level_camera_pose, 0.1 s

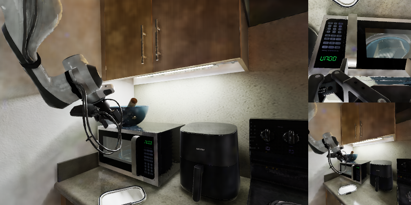R -191 116 702, 29 83 47, -85 0 53, 90. Camera 425, 0 0 100, 100 2 0
R452529426529583547415500553090

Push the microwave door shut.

done
